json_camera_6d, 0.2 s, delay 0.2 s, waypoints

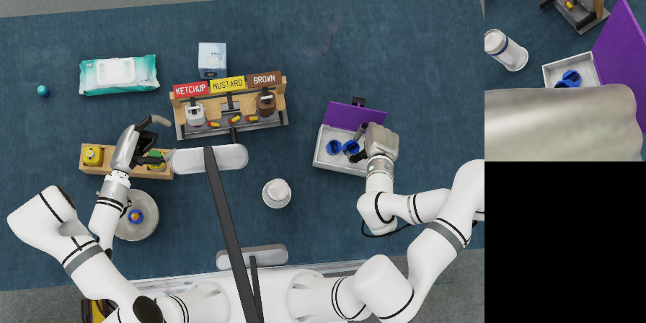R 273 -34 1485, -64 3 77, 40 -84 37, 36, tips -18 94 121, -34 129 145, -32 81 87, -42 81 67, -56 83 54. L -164 -51 1361, 97 -20 14, -23 -96 17, 54, tips -2 88 128, 12 138 147, 18 80 84, 35 78 77, 50 82 63. Camera 1569, 0 -19 -98
{"right": {"position": [0.273, -0.034, 1.485], "rotation": [-0.656, -0.543, -0.524, 0.403, -0.839, 0.365], "gripper": 0.036, "thumb": [-0.018, 0.094, 0.121], "index": [-0.034, 0.129, 0.145], "middle": [-0.032, 0.081, 0.087], "ring": [-0.042, 0.081, 0.067], "little": [-0.056, 0.083, 0.054]}, "left": {"position": [-0.164, -0.051, 1.361], "rotation": [-0.099, 0.197, 0.975, -0.226, -0.959, 0.171], "gripper": 0.054, "thumb": [-0.002, 0.088, 0.128], "index": [0.012, 0.138, 0.147], "middle": [0.018, 0.080, 0.084], "ring": [0.035, 0.078, 0.077], "little": [0.050, 0.082, 0.063]}}

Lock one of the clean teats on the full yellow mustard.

{"right": {"position": [0.215, -0.043, 1.466], "rotation": [-0.483, -0.666, -0.569, 0.347, -0.742, 0.574], "gripper": 0.000, "thumb": [-0.018, 0.094, 0.121], "index": [-0.034, 0.129, 0.145], "middle": [-0.032, 0.081, 0.087], "ring": [-0.042, 0.081, 0.067], "little": [-0.056, 0.083, 0.054]}, "left": {"position": [-0.143, -0.064, 1.343], "rotation": [0.165, 0.180, 0.970, -0.297, -0.929, 0.223], "gripper": 0.060, "thumb": [-0.003, 0.089, 0.127], "index": [0.012, 0.138, 0.147], "middle": [0.018, 0.080, 0.084], "ring": [0.035, 0.078, 0.077], "little": [0.050, 0.082, 0.063]}}
